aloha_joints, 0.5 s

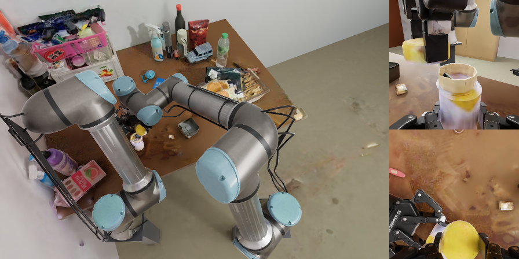R joints 134 -64 87 -113 -90 -130, 376 243 131, 0 0 -100, -11 -99 0, 53. L joints -56 -121 -109 -107 71 -8, 353 279 43, -55 -75 -37, -81 59 0, 52. Camera -152 8 1055, 49 -1 -87, -2 -100 0
[-0.981, -2.114, -1.898, -1.868, 1.247, -0.134, 0.60, 2.339, -1.112, 1.514, -1.978, -1.569, -2.264, 0.61]

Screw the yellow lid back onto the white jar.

[-0.981, -2.114, -1.898, -1.868, 1.247, -0.134, 0.15, 2.395, -1.087, 1.482, -1.970, -1.569, -2.506, 0.15]
